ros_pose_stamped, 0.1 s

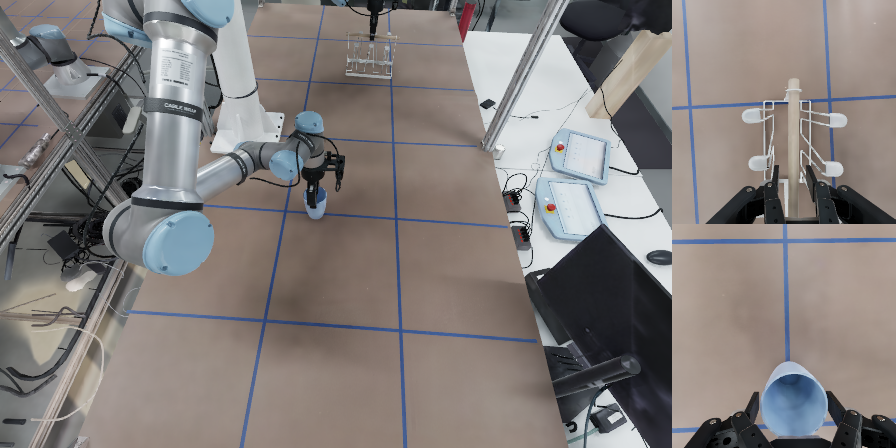R 309 -401 91, 2 -2 -100, -2 -100 2, 88. L 495 519 172, 0 -1 -100, -6 -100 1, 39. Camera 412 -1135 1005, -2 57 -82, 100 6 1
right_pose: {position: {x: 0.3089, y: -0.4012, z: 0.0911}, orientation: {x: 1.000, y: -0.009, z: 0.008, w: 0.012}}
right_gripper: {position: 0.0876}
left_pose: {position: {x: 0.4948, y: 0.5194, z: 0.1719}, orientation: {x: 1.000, y: -0.030, z: -0.002, w: 0.003}}
left_gripper: {position: 0.0386}

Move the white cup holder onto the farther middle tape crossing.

right_pose: {position: {x: 0.3087, y: -0.4012, z: 0.1060}, orientation: {x: 1.000, y: -0.009, z: 0.008, w: 0.012}}
left_pose: {position: {x: 0.4948, y: 0.5193, z: 0.1720}, orientation: {x: 1.000, y: -0.030, z: -0.002, w: 0.002}}
left_gripper: {position: 0.0002}
